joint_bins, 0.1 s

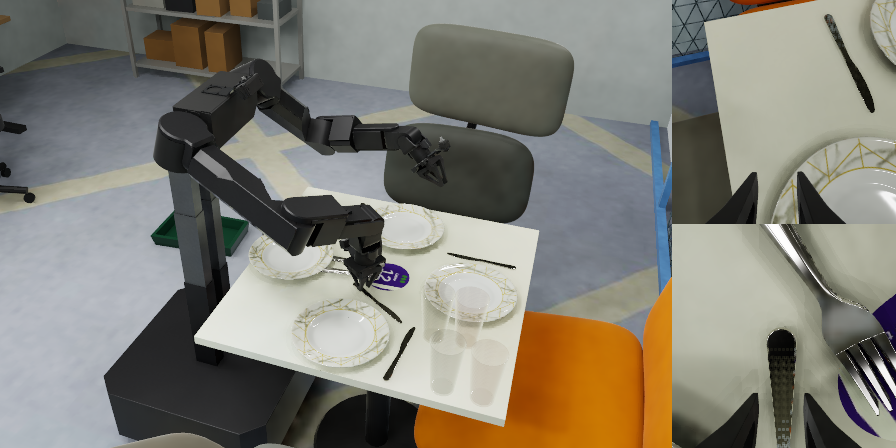R joints -71 15 98 -70 2 72 11, 449 -74 23, -1 -1 -100, 57 82 -1, 26. L joints 29 -37 -15 82 43 -8 -56, 564 345 148, 72 -19 -67, -25 -97 1, 22. Camera 880 -1459 1221, -29 77 -56, 94 35 0

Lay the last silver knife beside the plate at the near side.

128 128 131 129 129 126 126 68 128 128 128 128 128 128 128 55
